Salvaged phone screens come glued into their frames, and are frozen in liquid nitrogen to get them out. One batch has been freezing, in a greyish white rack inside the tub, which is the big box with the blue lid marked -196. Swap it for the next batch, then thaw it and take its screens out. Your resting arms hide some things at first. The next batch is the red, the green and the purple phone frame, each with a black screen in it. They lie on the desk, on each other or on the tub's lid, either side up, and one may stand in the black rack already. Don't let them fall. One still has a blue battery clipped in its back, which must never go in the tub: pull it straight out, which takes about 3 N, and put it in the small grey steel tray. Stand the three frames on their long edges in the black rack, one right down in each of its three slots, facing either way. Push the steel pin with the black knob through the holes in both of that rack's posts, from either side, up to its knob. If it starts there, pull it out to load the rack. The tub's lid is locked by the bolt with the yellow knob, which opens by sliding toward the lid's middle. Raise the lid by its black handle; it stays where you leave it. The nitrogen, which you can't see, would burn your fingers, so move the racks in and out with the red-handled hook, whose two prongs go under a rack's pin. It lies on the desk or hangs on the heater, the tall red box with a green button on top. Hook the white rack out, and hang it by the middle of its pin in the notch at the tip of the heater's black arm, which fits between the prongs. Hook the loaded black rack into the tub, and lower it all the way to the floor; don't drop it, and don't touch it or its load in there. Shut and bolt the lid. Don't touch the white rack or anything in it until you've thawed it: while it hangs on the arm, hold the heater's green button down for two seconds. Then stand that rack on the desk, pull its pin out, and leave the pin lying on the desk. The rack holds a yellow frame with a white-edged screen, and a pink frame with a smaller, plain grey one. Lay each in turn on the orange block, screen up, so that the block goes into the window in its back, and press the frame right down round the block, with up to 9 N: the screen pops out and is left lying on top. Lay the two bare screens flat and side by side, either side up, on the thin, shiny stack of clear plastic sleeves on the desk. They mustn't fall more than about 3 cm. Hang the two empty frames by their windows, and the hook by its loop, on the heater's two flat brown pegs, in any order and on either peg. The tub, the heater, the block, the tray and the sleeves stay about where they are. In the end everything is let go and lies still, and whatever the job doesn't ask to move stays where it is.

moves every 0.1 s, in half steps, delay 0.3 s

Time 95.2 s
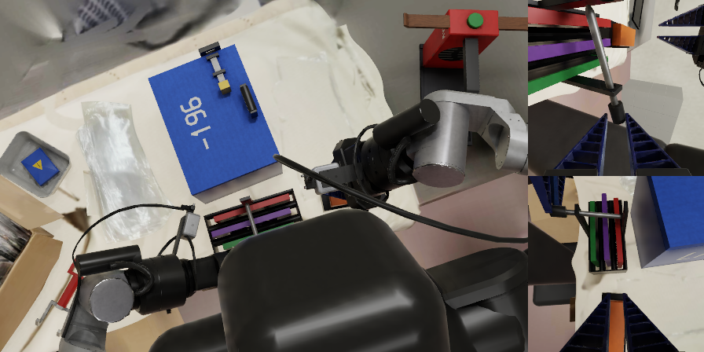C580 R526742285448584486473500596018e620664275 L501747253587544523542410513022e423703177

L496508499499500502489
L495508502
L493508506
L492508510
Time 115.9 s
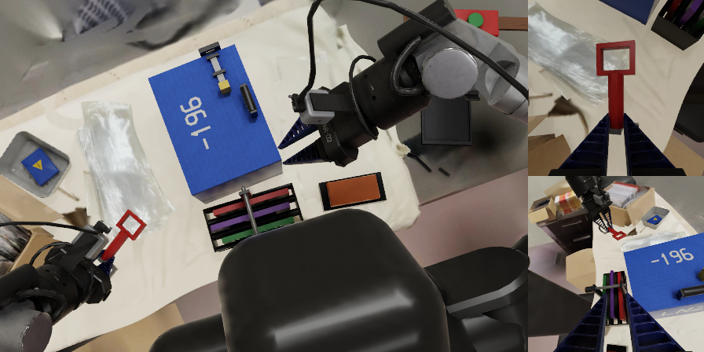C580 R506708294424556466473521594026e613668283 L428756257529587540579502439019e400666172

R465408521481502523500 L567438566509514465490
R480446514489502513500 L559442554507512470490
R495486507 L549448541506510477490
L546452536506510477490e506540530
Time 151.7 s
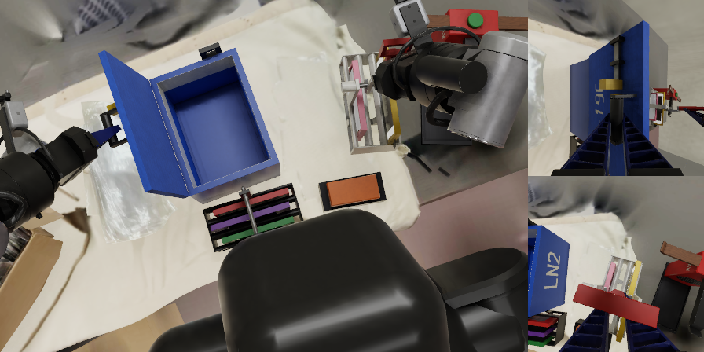C580 R550711333476584548592504540019e623646273 L441709305547562563563427525016e397681200

R497498501e488562504
hold
hold
hold
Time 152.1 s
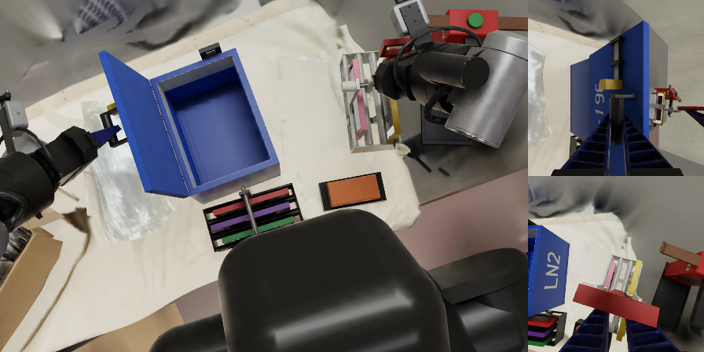C580 R550711333476584548592504540019e622660273 L441709305547562563563427525016e397681200

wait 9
R503502497
R508504496500502500490
R515506493
R522508491500504500490
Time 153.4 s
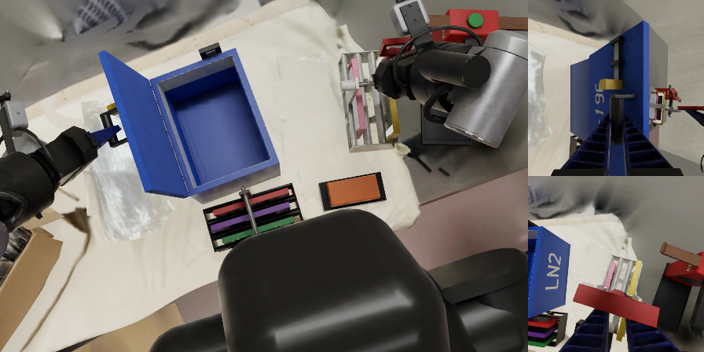C580 R550711333475584548592504540019e622663273 L441709305547562563563427525016e397681200

R532512488500506500490
R537514486500506500490
R544518484498508499490
R547518483498508499490
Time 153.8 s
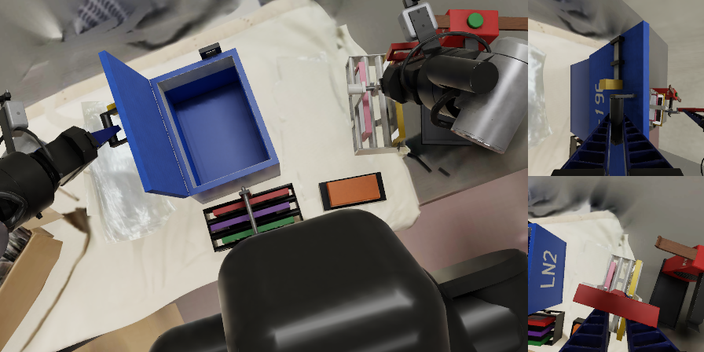C580 R554713331476584549593504537019e624664269 L441709305547562563563427525016e397681200

R549516484499508502490
R548516486499506502490
R547512488500506500490
R547510490
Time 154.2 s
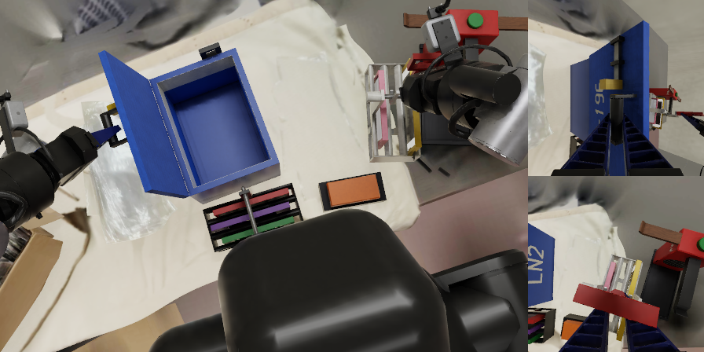C580 R563716328480585549594504533019e628665260 L441709305547562563563427525016e397681200

R543506493499504502490
R543506494
R544502497
R546502498
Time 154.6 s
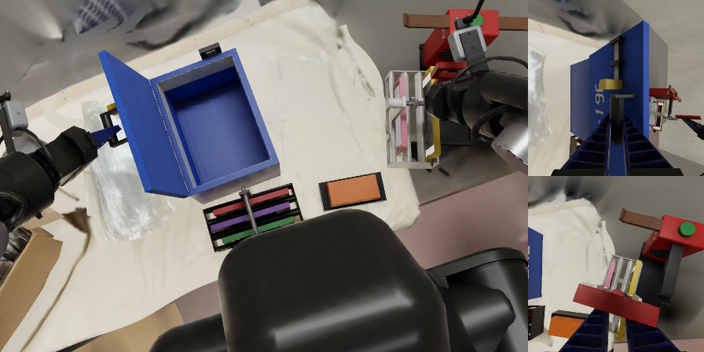C580 R573719326481585550595504530019e629669249 L441709305547562563563427525016e397681200

R542500501
R542500501
R540500502
R537500505
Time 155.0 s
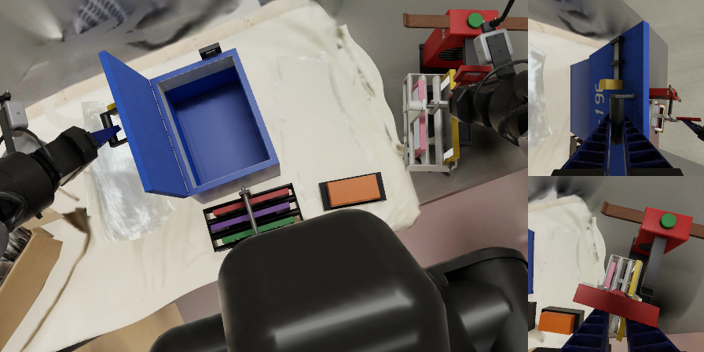C580 R582719325481585550596504529019e630671241 L441709305547562563563427525016e397681200

R530500507
R526500510
R520500514
R515498516
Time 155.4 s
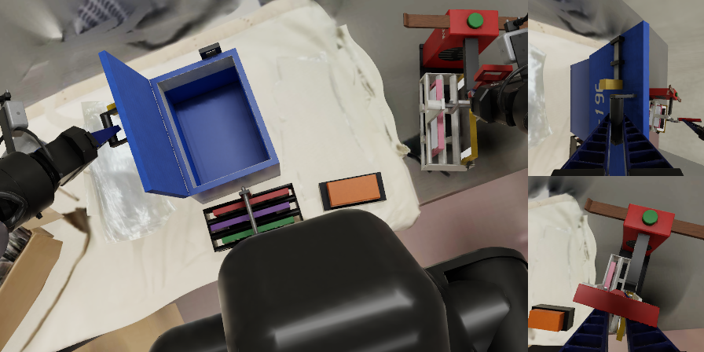C580 R591720326481585550596504529019e630671237 L441709305547562563563427525016e397681200

R508498518
R502500518
R498504516
R497504514
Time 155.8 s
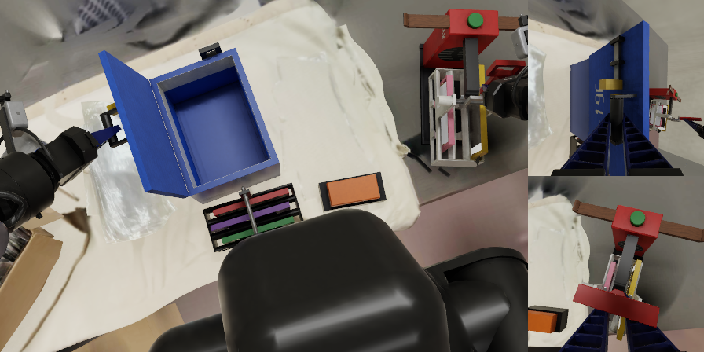C580 R595720328481585550596505528019e630671237 L441709305547562563563427525016e397681200

R498506512
R497506509
R496510505
R497514503
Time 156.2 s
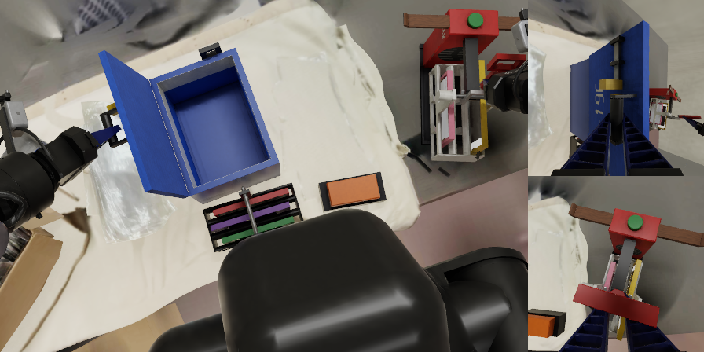C580 R596721331481585550596505528019e630671239 L441709305547562563563427525016e397681200

R497516501
R496518499
R496512499
R496510499
